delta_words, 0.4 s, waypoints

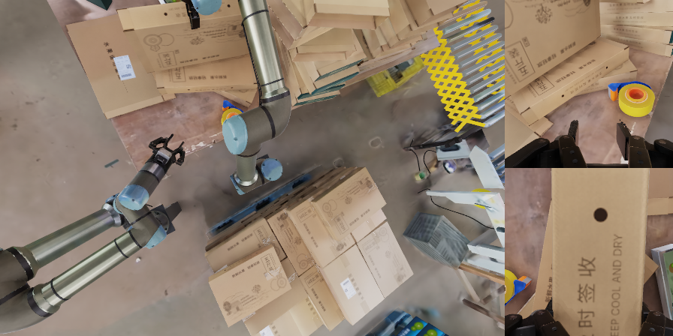R -69 763 622, -2 99 11, -32 -11 94, 74. L -127 892 173, 33 60 73, 85 16 -51, 45. Camera 1509, 21 97 7, 98 -21 0

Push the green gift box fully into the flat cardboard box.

R right 17 down 2 near 25 tipnear 4 ccw 22 tipright 2 close 24 L left 13 down 19 away 44 tipaway 12 ccw 4 tipright 11 close 23
